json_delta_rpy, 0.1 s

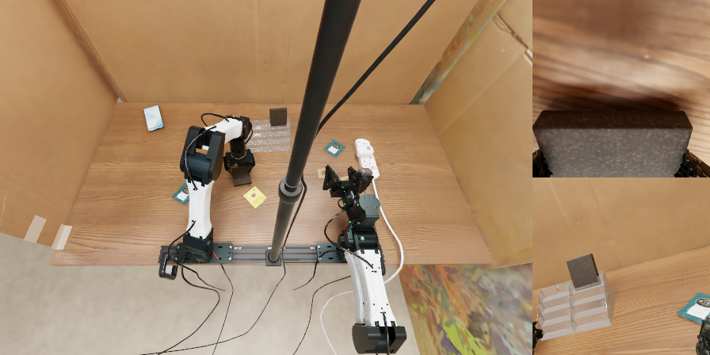R 242 -220 202, 99 15 -3, 13 -93 -35, 86. L 340 139 28, -18 -1 -98, 22 -98 -3, 68. Camera -170 41 899, 48 -1 -88, -1 -100 1

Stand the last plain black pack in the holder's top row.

{"left": {"position": {"x": -0.5, "y": 0.1, "z": 0.0}, "grip": 0.72}}
